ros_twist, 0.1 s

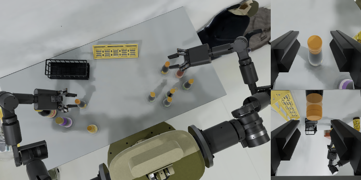R 407 -294 180, 26 81 -52, -95 30 -1, 42. L 412 242 179, -22 -68 -70, -95 30 0, 42. Camera 121 34 1503, 17 -7 -98, -39 -92 0

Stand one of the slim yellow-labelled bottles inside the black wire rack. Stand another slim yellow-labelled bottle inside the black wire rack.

right_twist: {linear: {x: 0.005, y: 0.010, z: -0.058}, angular: {x: 0.00, y: 0.00, z: 0.00}}
right_gripper: {position: 0.043}
left_twist: {linear: {x: -0.005, y: -0.012, z: -0.058}, angular: {x: 0.00, y: 0.00, z: 0.00}}
left_gripper: {position: 0.043}
